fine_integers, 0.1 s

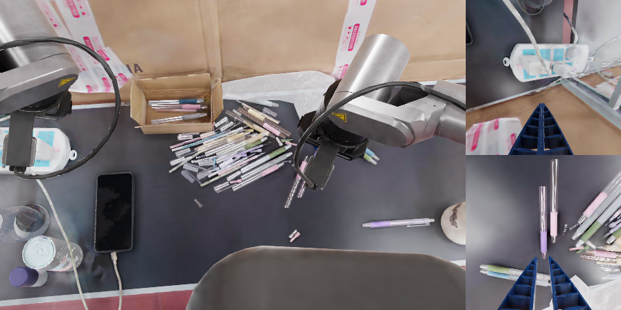R 393 -143 47, 1 -1 -100, 37 93 0, 16. L 395 387 162, 4 44 -90, -10 89 44, 0. Camera 131 22 797, 30 1 -95, 4 -100 0
39303,-14325,4716,5914,30737,-81,1591,39539,38745,16175,-1395,30007,6967,0

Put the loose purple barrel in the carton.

39074,-14175,2472,6145,30776,-3,1510,39537,38721,16165,-1398,30008,6975,0
